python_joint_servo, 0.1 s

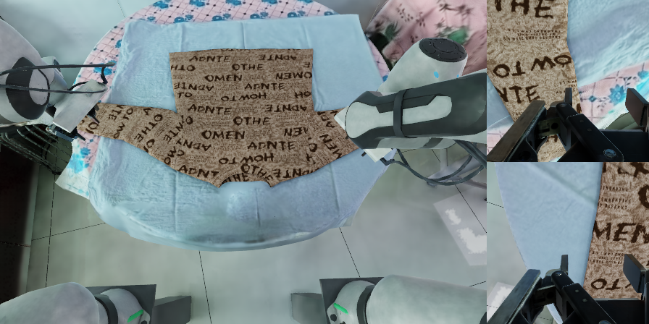R joints -18 -6 14 -156 -1 154 54, 416 -348 99, 5 -3 -100, 84 54 3, 61. L joints 22 7 -8 -139 4 150 -52, 494 426 97, 6 2 -100, -89 46 -4, 60. Camera 75 -11 718, 43 -2 -90, -3 -100 0
right.servo_j([-0.320, -0.106, 0.245, -2.717, -0.013, 2.681, 0.939])
right.gripper.move(0.061)
left.servo_j([0.381, 0.131, -0.145, -2.426, 0.069, 2.622, -0.914])
left.gripper.move(0.060)

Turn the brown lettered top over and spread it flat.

right.servo_j([-0.332, 0.062, 0.243, -2.624, -0.068, 2.701, 1.096])
left.servo_j([0.368, 0.281, -0.122, -2.293, 0.090, 2.589, -1.037])
